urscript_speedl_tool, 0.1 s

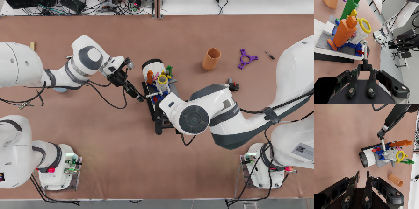R 82 760 235, -1 95 33, -2 -33 95, 26. L -85 811 338, 66 62 -43, 23 -71 -67, 31. Camera 1038, 0 94 35, 100 0 0

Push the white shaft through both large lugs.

speedl(in_tool([0.000, 0.000, 0.000, 0.00, 0.00, 0.00]), a=5) # right
rq_move(179) # right
speedl(in_tool([0.014, 0.000, 0.007, 0.00, 0.00, 0.00]), a=5) # left
rq_move(255) # left
